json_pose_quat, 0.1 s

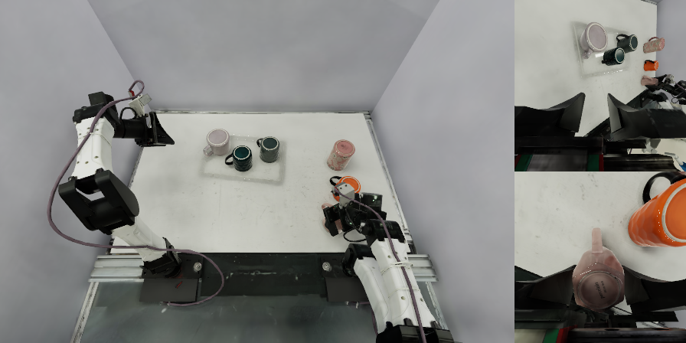R 160 -282 57, 54 26 -80, 44 -90 1, 81. L 381 332 242, 50 -58 -65, -24 -81 53, 46. Camera -112 12 858, 51 0 -86, 0 -100 0
{"right": {"position": [0.160, -0.282, 0.057], "rotation": [0.069, -0.922, -0.217, -0.312], "gripper": 0.081}, "left": {"position": [0.381, 0.332, 0.242], "rotation": [0.306, 0.907, -0.038, 0.287], "gripper": 0.046}}

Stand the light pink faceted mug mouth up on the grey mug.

{"right": {"position": [0.161, -0.281, 0.073], "rotation": [0.069, -0.921, -0.217, -0.317], "gripper": 0.064}, "left": {"rotation": [0.307, 0.907, -0.038, 0.287], "gripper": 0.047}}
